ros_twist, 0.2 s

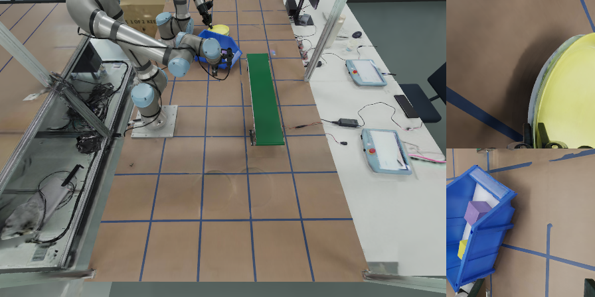R 377 -141 240, 0 67 -75, -1 -75 -67, 87. L 317 583 54, 44 -50 -75, 49 -56 66, 9. Camera 433 -1118 967, -1 50 -87, 100 0 -2

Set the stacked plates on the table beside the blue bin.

right_twist: {linear: {x: 0.000, y: 0.000, z: 0.000}, angular: {x: 0.00, y: 0.00, z: 0.00}}
right_gripper: {position: 0.088}
left_twist: {linear: {x: 0.000, y: 0.000, z: 0.000}, angular: {x: 0.00, y: 0.00, z: 0.00}}
left_gripper: {position: 0.000}
